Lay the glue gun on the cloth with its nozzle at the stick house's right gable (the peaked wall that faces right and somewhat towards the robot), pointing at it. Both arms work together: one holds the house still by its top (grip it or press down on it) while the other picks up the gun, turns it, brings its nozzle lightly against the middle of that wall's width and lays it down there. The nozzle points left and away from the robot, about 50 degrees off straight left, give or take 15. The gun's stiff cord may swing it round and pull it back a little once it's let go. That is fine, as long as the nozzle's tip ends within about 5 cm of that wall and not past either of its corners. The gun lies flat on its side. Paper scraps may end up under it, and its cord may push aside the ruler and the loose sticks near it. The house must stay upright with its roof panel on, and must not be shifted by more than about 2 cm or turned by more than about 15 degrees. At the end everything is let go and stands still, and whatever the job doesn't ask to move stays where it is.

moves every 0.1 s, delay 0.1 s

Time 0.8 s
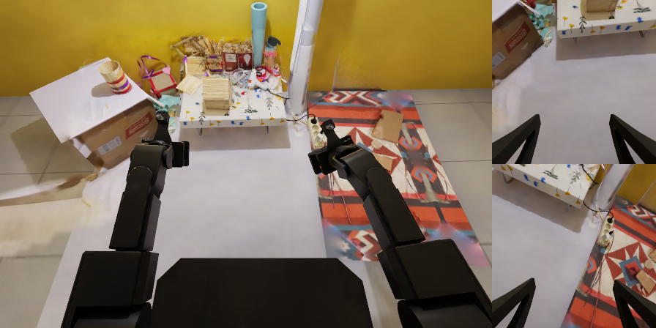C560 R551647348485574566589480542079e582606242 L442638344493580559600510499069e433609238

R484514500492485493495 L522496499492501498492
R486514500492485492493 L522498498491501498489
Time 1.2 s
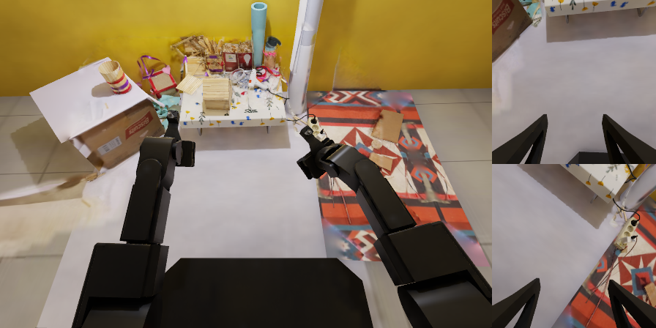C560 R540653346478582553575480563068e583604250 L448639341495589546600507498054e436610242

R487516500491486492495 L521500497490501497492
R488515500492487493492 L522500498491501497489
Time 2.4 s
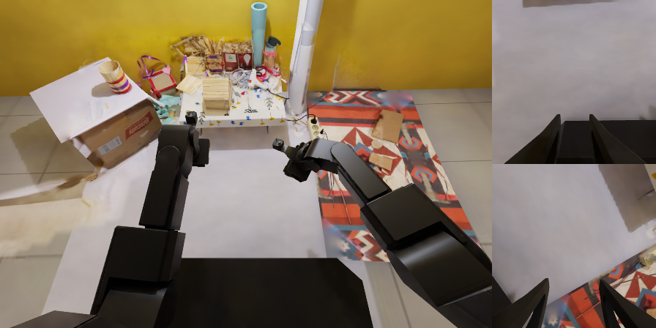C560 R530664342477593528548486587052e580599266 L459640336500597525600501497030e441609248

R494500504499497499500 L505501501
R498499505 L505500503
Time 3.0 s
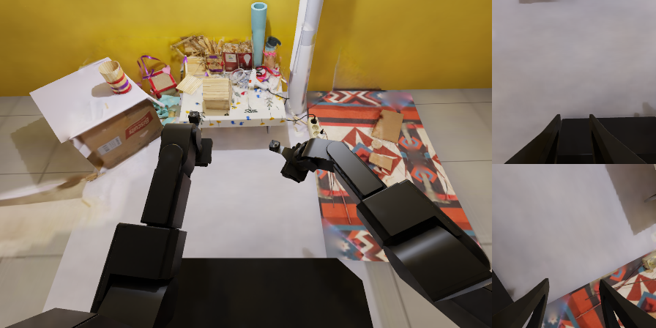C560 R529665342477594526546487588052e580599267 L461640336501597523600500497030e441609249

R498498503
R498499502
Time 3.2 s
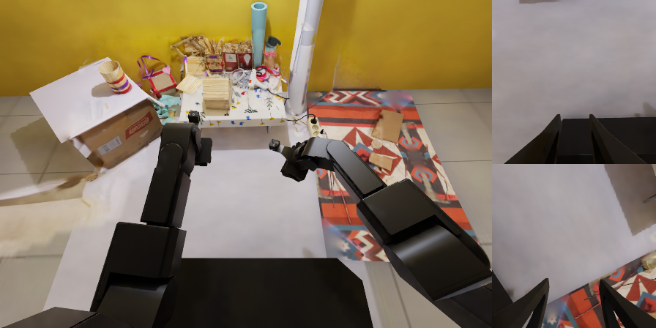C560 R529664343477594526546487588052e579599268 L460641337500597523600500497030e441609250

hold
hold
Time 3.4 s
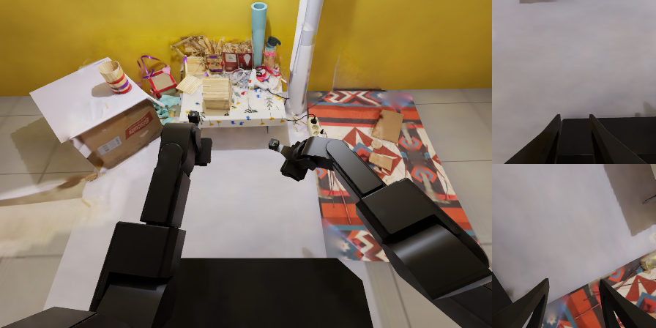C560 R528664343477594526546487588052e579598268 L460641337500597523600500496030e441609250

B505501500
B510501500
B515502500
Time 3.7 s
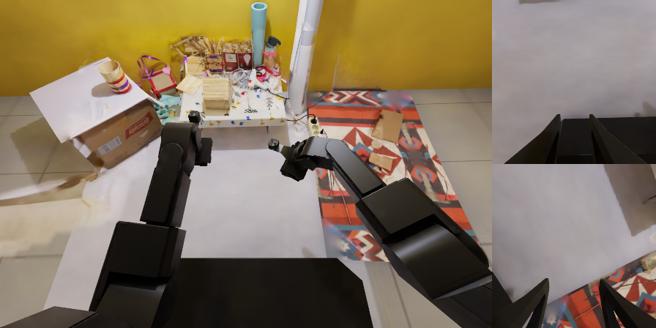C560 R528664343477594526545487588052e579598268 L460641337500597523600500496030e441609250

B519502500
B520502500
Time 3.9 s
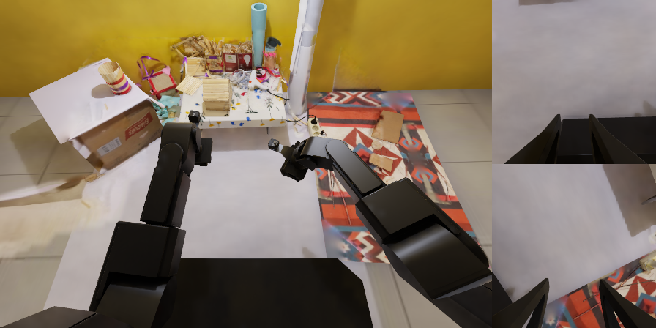C560 R528664343477594526545487588052e579598268 L460641337501597523600500496030e441609250

B520503500
B520503500
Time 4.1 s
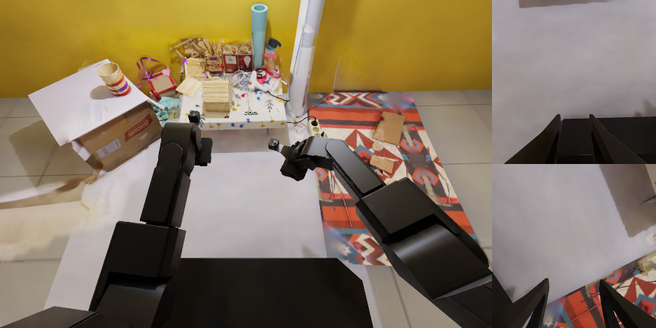C560 R528664343477594526545487588052e579598268 L460641337500597523600500496030e441609250

B520503500
B520503500
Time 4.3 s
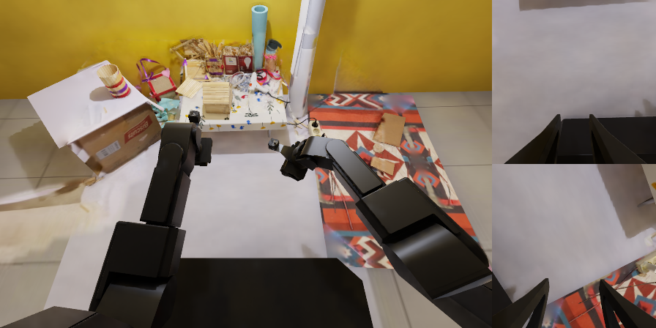C560 R528664343477594526545487588052e579598268 L460641337500597523600500496030e441609250

B520503500
B520503500
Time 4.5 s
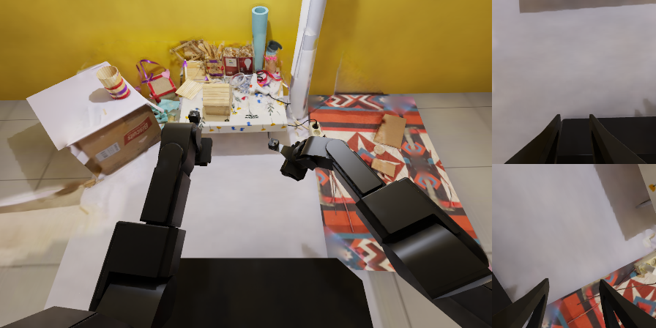C560 R528664343477594526545487588052e579598268 L460641337500597523600500496030e441609250

B520503500
B520503500
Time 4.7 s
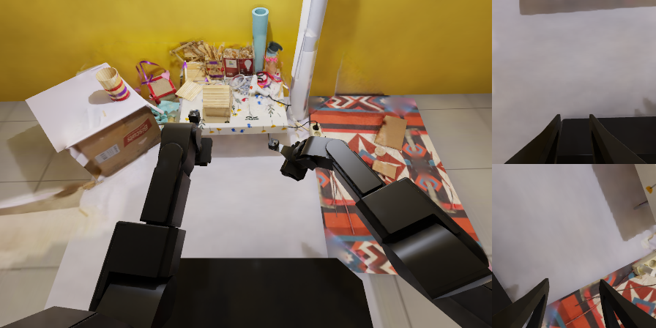C560 R528664343477594526545487588052e579598268 L460641337500597523600500496030e441609250

B520502500
B520502500
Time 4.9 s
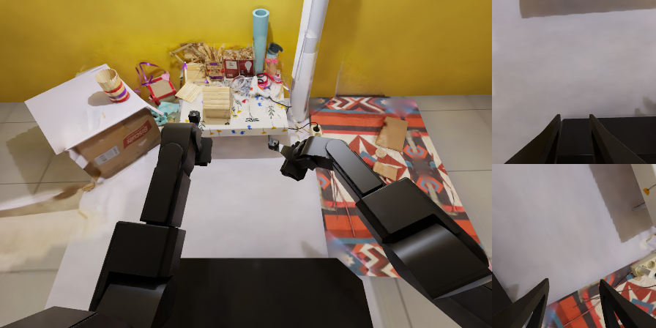C560 R528664343477594526545487588052e579598268 L460641337500597523600500496030e441609250

B520502500
B520503500
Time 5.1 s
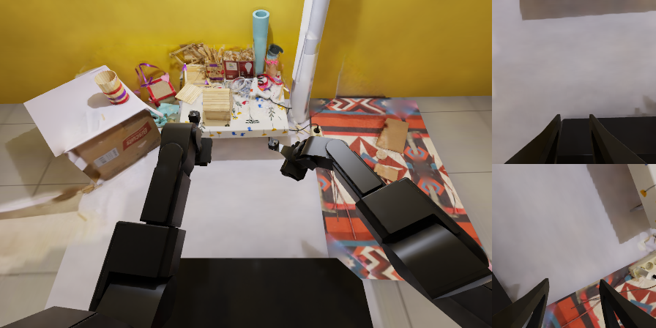C560 R528664343477594526545487588052e579598268 L460641337500597523600500496030e441609250

B520503500
B520503500
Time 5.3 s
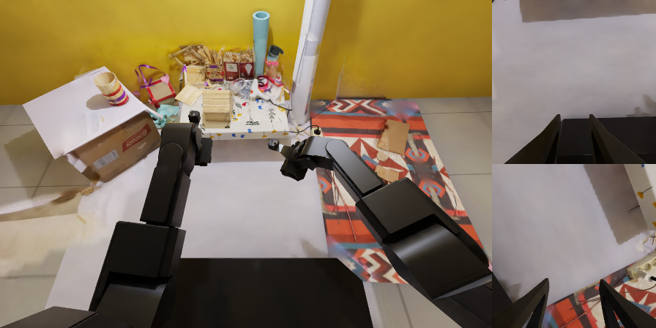C560 R528664343477594526545487588052e579598268 L460641337500597523600500496030e441609250

B520503500
B520503500
